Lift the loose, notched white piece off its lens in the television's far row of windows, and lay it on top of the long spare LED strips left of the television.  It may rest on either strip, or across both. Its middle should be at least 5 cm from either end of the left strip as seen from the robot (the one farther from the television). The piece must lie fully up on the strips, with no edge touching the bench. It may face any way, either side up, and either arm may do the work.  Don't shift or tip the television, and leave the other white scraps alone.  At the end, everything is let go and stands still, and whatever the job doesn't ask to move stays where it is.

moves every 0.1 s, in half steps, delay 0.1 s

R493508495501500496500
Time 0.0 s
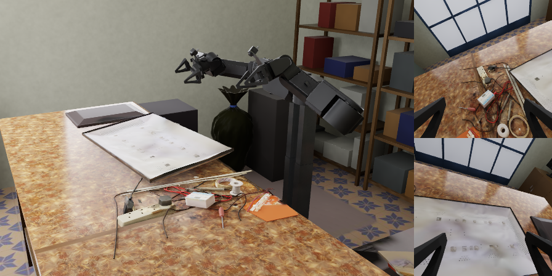C520 R469604744413537466454469584099e496594830 L531588630414538467478531592099e621599596

R488518487503498492500
R472540477506498483500
R462554465508498477500e484498475
R470538472504498484500e487488476
R468534476507500488486
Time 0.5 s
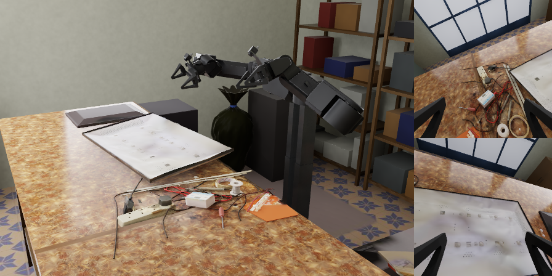C520 R464612740419548466449472581099e495595828 L531588630414538467478531592099e621599596

R463536472506498483486
R454548462508498479493
R452556461506498477488
R452560463507498475488
R452556463506500477493e478506460
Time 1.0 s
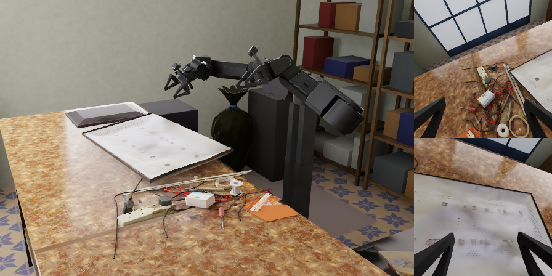C520 R456623733429563468442474578076e491596822 L531588630414538467478531592099e621599596

R468534478503502486500e487494472
R468534478507500488488
R464540470507498481488
R452548461508500479493
R469534474505500487500
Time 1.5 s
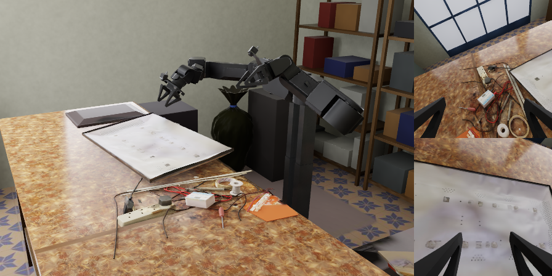C520 R447632726440574471437480575059e488598815 L531588630414538467478531592099e621599596

R470544478506502485487
R467556473506498479487
R460570464508500473493
R472548477506502483500
R471542481506502485490
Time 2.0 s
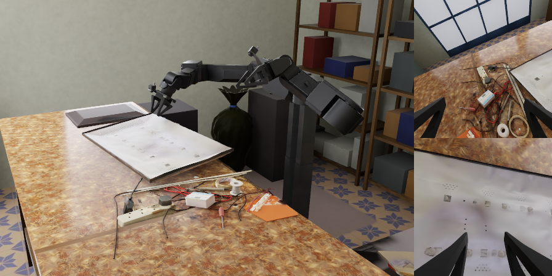C520 R440643720452584474434485573046e484601806 L531588630414538467478531592099e621599596

R470556476508498479490
R462572469509500476494
R476554478506502483500
R476552485506502485500
R475560480508498479500e491506448
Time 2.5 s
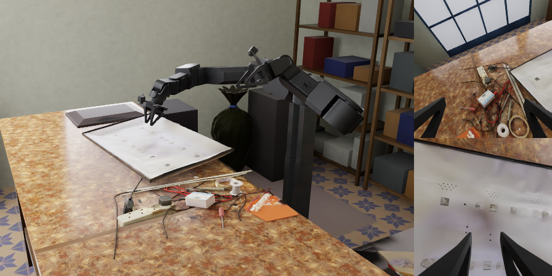C520 R433653714466591477430491570035e481604794 L531588630414538467478531592099e621599596

R471576474509500476500e490512428
R475574476509500480500
R478564485507504481500
R481558495506504483500
R487544495504502489500
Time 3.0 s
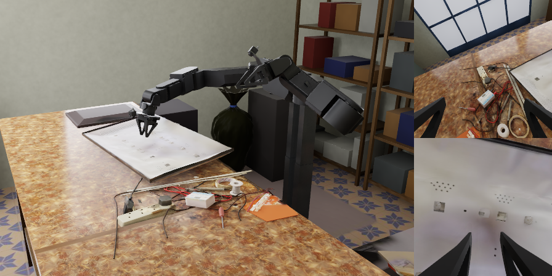C520 R428666710481596482427498569035e480606784 L531588630414538467478531592099e621599596

R494536493502502494500
R498532493
R503534492
R503532491
R503528491e501502481
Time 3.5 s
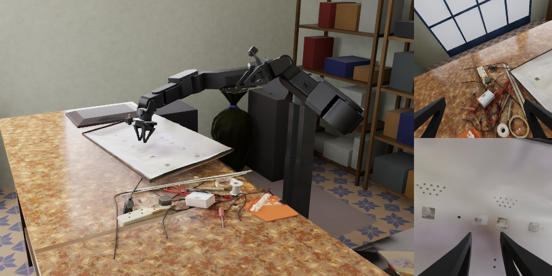C520 R426672709484597484428500569035e480609779 L531588630414538467478531592099e621599596

R503522492e500498483
R501518496
R499514491
R500512489
R502510488
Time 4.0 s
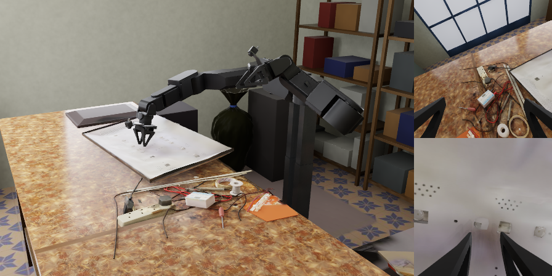C520 R426676709484597484428500570035e480609777 L531588630414538467478531592099e621599596

R503510492
R504510495
R504510495
R505510493
R507510494
R507510494
R507510494
R507510494
R507510494
R507508494
R504506495
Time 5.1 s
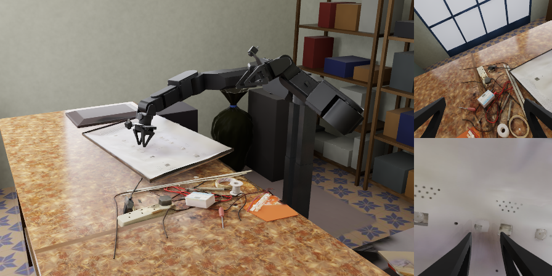C520 R426677709484597484428500569035e480610776 L531588630414538467478531592099e621599596

R501502496
hold
hold
hold
hold
hold
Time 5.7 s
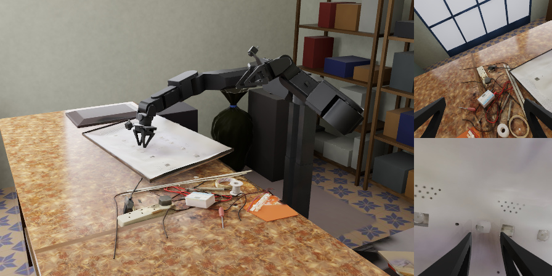C520 R426677708484597484428500569035e480610776 L531588630414538467478531592099e621599596

hold
R501502498500502500500
R501504498500504500500
R499506497500508500500
R499510497501510498500
R499510496501510498500
R499508497501510498500
R499508497501510498500
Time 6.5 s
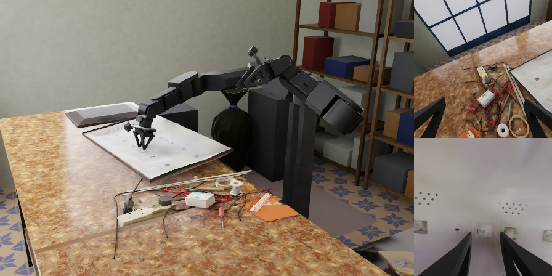C520 R426679707484598486433500574035e480611774 L531588630414538467478531592099e621599596

R496506499500510500500
R499506497500508500500
R501506498501506498500
R499506497
R498508499
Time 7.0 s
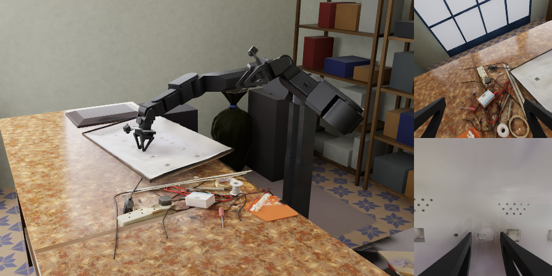C520 R426681707484598487437500578035e480612772 L531588630414538467478531592099e621599596

R499506502
R499504502
hold
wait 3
R500500500499500502495
R500500500499500502495
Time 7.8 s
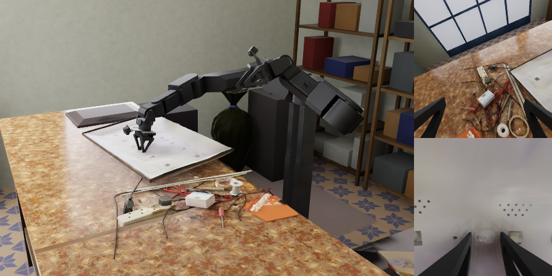C520 R426682707484598488438500579035e480613771 L531588630414538467478531592099e621599596

R501500503500500500492
R501500503500500500492
R499500502500500500492
R499500502500500500492
R501498503500500500492
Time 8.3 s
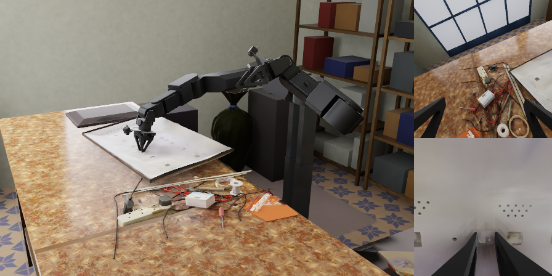C520 R426682707484598487438500579021e480613771 L531588630414538467478531592099e621599596

R501500503500500500492
R501500503500500500495
R501500503500500500495
R501488503502500501506
R502476501
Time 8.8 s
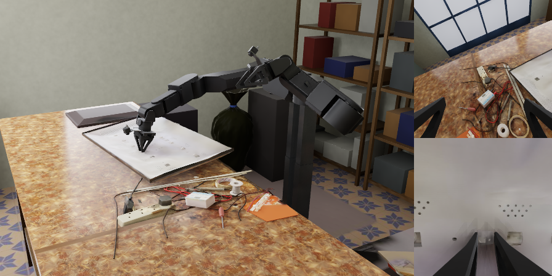C520 R425682707483598488439500579020e480613772 L531588630414538467478531592099e621599596

R521452489500494500500
R537432480499488502500
R550428469499478504500
R553440471499474504500
R559456473499472502500
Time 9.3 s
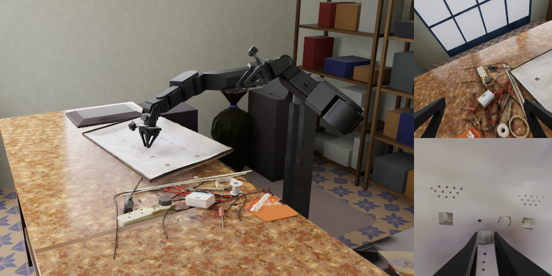C520 R434675702486598487432500573020e480609773 L531588630414538467478531592099e621599596

R537468486499482502500
R535466487501484504500e500466506
R543466482501480504500e501462503
R559464473501472504500
R539472480499482502500
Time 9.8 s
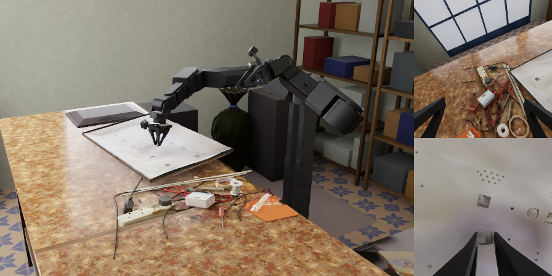C520 R448670695489598485419500559020e480605773 L531588630414538467478531592099e621599596

R544478480501482503500
R552474474501478503500
R571468462501470503500
R549472471501478504500e504462482
R548476473501478504500e505460481
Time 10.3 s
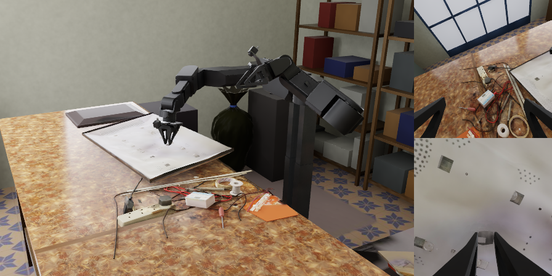C520 R461667689493598484411501545020e480602771 L531588630414538467478531592099e621599596

R549476476502476505500
R567474463501472503500
R553480472501480503500
R550480474499480502500
R554480475501476503500
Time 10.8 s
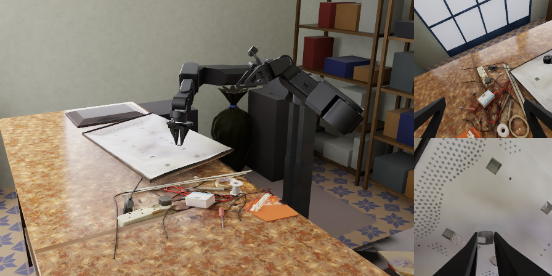C520 R471666683494598483405500531020e481598766 L531588630414538467478531592099e621599596

R567478467501472503500e511464466
R551480472501478504500e511462470
R545480476502478505500
R551486476501478503500
R566486466501474503500
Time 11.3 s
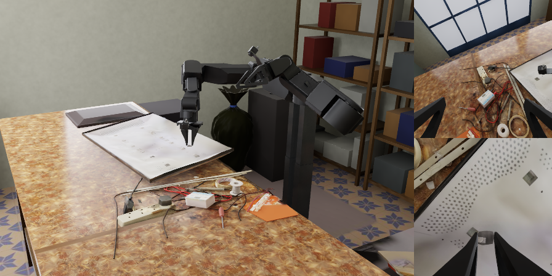C520 R483664677498599484401500515020e483595760 L531588630414538467478531592099e621599596

R552484474501478504500
R547482477501480504500
R549482476499478504500
R566484466499472504500e520470456
R552486474501478504500e518468462
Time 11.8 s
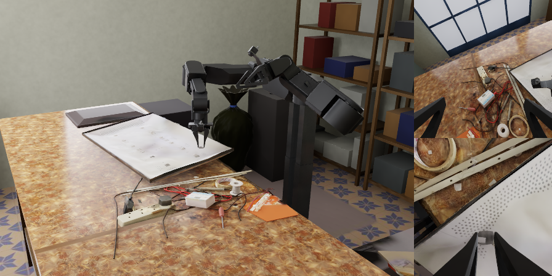C520 R497664670502599484400501497020e485594753 L531588630414538467478531592099e621599596

R545486480502480505500
R549490477501478503500
R562494470501474503500
R546494474501482503500
R538504478501484503500
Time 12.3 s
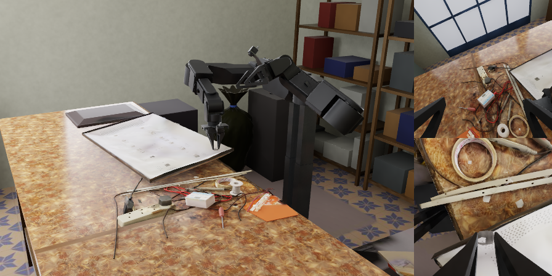C520 R512663663505599485403501477020e489592743 L531588630414538467478531592099e621599596

R536516477501480503500
R550524469501476504500
R549542476501482503500
R531550486502490501500
R510548495
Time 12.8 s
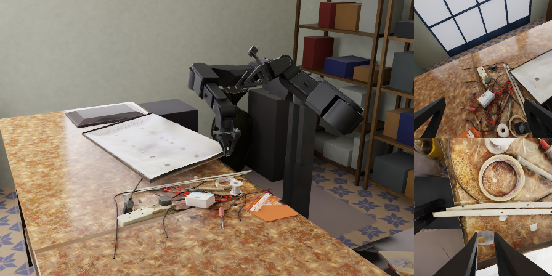C520 R523668657506599486408500462020e493594733 L531588630414538467478531592099e621599596

R501530496501498503500
R503522497
R501522498e498528499
R500526500e495534502
R504522501
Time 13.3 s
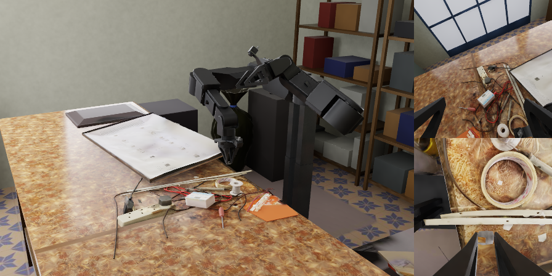C520 R524676657505599488408499460020e494599731 L531588630414538467478531592099e621599596

R496510499
R492504497
R496510499
R496514499
R498514499e497522503
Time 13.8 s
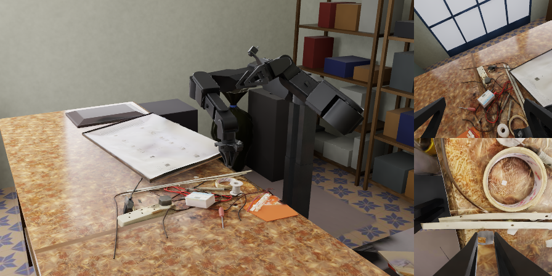C520 R524679657505599488408500461020e494603731 L531588630414538467478531592099e621599596

R498508499e496518505
R502504501
R496494499
R494494500
R494494500
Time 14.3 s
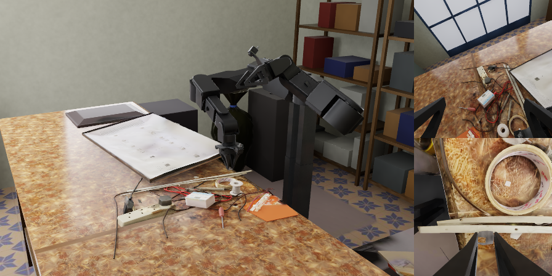C520 R525682657506599488408500460020e494606731 L531588630414538467478531592099e621599596

R494494500
R494494500
R494494500
R494496500
R496496501
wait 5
R496504499
R497508497
R496514494
R496518494
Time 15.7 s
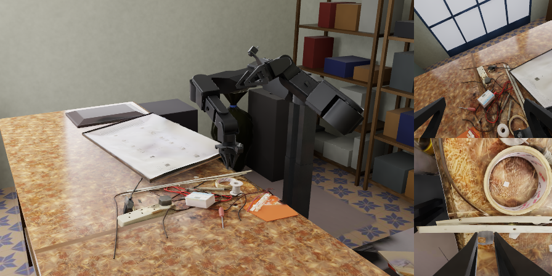C520 R524682656505599487408499460020e494607731 L531588630414538467478531592099e621599596

R499518496
R505522498e501528498
R507524498e501530498
R511520498
R508510496
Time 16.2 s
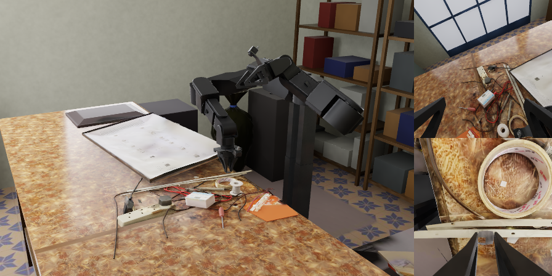C520 R523685656504599487408499461020e494610731 L531588630414538467478531592099e621599596

R504510495
R506512496
R507512498
R509510499
R509508499
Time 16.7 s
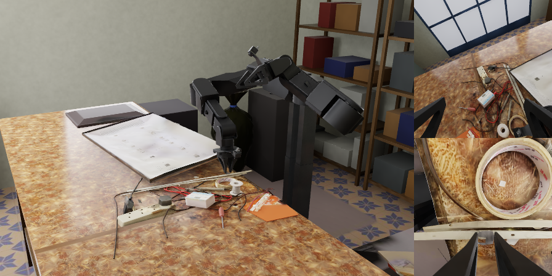C520 R522686656504599487408499461020e494611731 L531588630414538467478531592099e621599596

R509508499
R509508499
R510506497
R505502498
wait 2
R500500500500500500516
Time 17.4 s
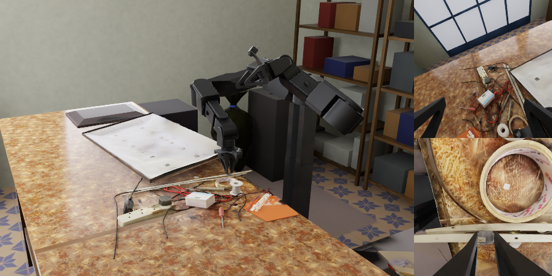C520 R524686656505599488408500461020e494611730 L531588630414538467478531592099e621599596

R500500500500500500516
R500500500500500500511
hold
hold
hold
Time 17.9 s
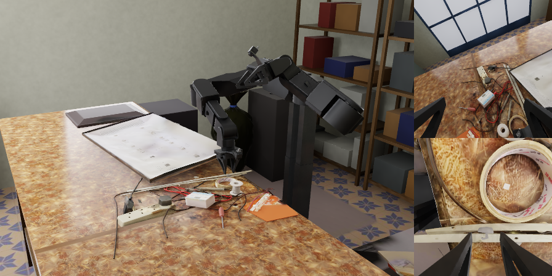C520 R524686656505599488408500461035e494611730 L531588630414538467478531592099e621599596

hold
R500492500
R500484500
R500464500
R500444500
R496426499
R494422498
R495436502
R492448504
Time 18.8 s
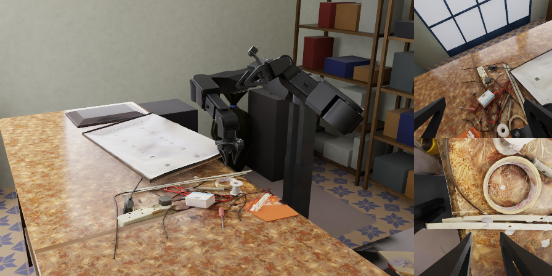C520 R525675655506599488409500460035e494605731 L531588630414538467478531592099e621599596

R492462505
R490470505e499462508
R490480505e500468506
R485486505
R491496507
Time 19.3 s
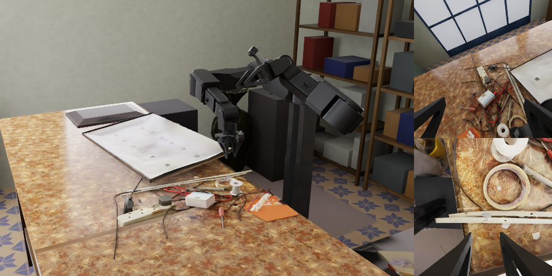C520 R525668654506599487409500460035e494600731 L531588630414538467478531592099e621599596

R492496505
R492496505
R492496505
R492496505
R492496505
R493496506
R494494504
R497496503
hold
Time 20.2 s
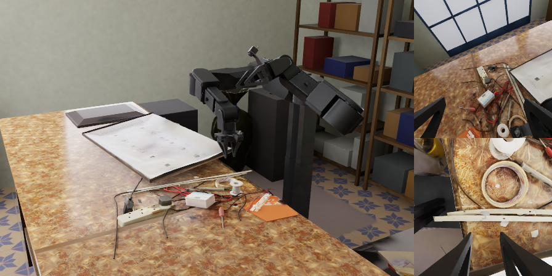C520 R524668655505599487408500460035e494599732 L531588630414538467478531592099e621599596

hold
hold
hold
hold
hold
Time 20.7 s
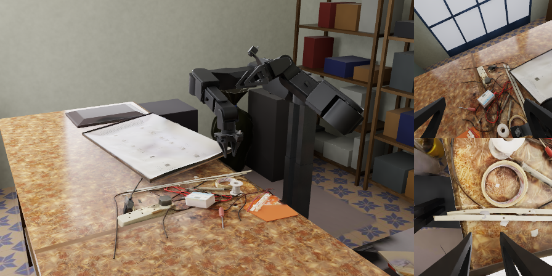C520 R524668655505599487408500460035e494599732 L531588630414538467478531592099e621599596

hold
hold
hold
hold
hold
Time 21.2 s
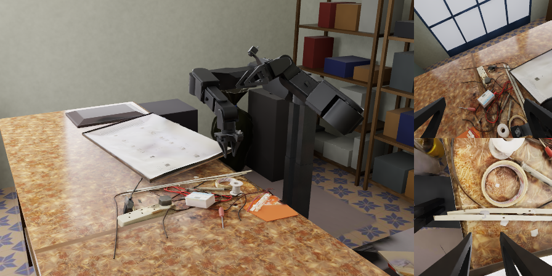C520 R524668655505599487408500460035e493599732 L531588630414538467478531592099e621599596

done
